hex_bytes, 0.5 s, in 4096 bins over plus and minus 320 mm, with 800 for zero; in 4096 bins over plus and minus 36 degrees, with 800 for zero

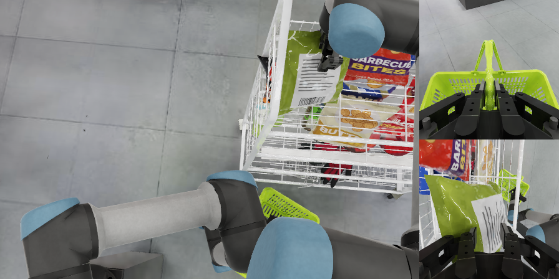R 237 825 364, -1 98 -19, -6 -19 -98, 33. L 240 1546 -12, 61 67 -41, -55 -1 -83, 12. Camera 1911, 0 97 22, 100 0 0

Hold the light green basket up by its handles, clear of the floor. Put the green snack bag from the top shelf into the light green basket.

8008008008008008009C67BF8D65878277FE7D2FFF
